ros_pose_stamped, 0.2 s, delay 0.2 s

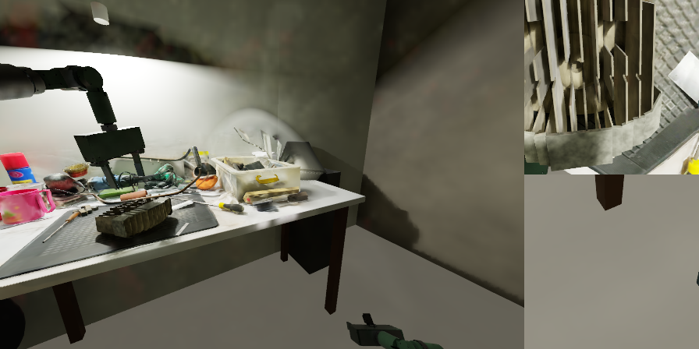R 685 -410 -473, 74 -2 -67, -2 -100 1, 86. L 670 424 157, 17 -5 -98, 95 -25 17, 86. Base. Camera 118 -1 301, 97 0 -23, 0 -100 0
right_pose: {position: {x: 0.6854, y: -0.4096, z: -0.4730}, orientation: {x: 0.915, y: -0.007, z: 0.403, w: 0.008}}
right_gripper: {position: 0.0858}
left_pose: {position: {x: 0.6703, y: 0.4238, z: 0.1571}, orientation: {x: 0.790, y: 0.608, z: 0.052, w: 0.070}}
left_gripper: {position: 0.0858}
base: {forward: 0.0000, left: 0.0000, turn_left: 0.000}

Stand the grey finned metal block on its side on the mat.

right_pose: {position: {x: 0.6855, y: -0.4095, z: -0.4729}, orientation: {x: 0.915, y: -0.007, z: 0.403, w: 0.008}}
left_pose: {position: {x: 0.6745, y: 0.4214, z: 0.1543}, orientation: {x: 0.789, y: 0.610, z: 0.046, w: 0.056}}
base: {forward: 0.0000, left: 0.0000, turn_left: -0.001}
